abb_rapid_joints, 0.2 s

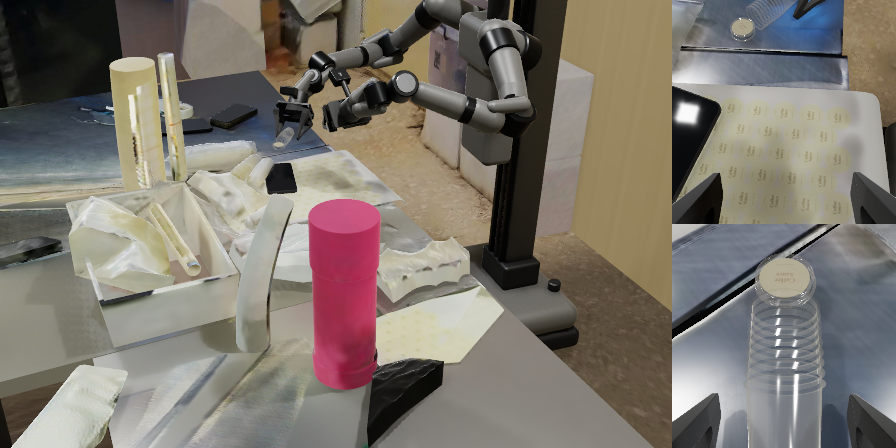R joints -24 45 -23 -108 30 36 -35, 603 -111 14, 46 66 -59, 82 -57 -1, 60. L joints -28 55 -4 -112 25 34 -79, 552 172 157, 14 -78 -61, -98 -18 0, 60. Torso joints 438. Base. Camera 1163 2014 972, -27 -82 -50, -95 31 0
T_ROB_R: MoveAbsJ [-23.9,44.6,-23.2,-107.6,29.9,36.2,-35.2], vmax, fine, tool0;
T_ROB_R: g_MoveTo 60.5;
T_ROB_L: MoveAbsJ [-27.9,55.1,-4.2,-112.5,25.4,33.9,-79.0], vmax, fine, tool0;
T_ROB_L: g_MoveTo 59.5;
Set_torso [437.9];
Set_base [0.0,0.0,0.0];

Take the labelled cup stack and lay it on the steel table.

T_ROB_R: MoveAbsJ [-23.2,46.6,-22.5,-109.7,31.4,36.2,-35.2], vmax, fine, tool0;
T_ROB_R: g_MoveTo 61.6;
T_ROB_L: g_MoveTo 61.2;
Set_base [-0.1,0.1,0.0];
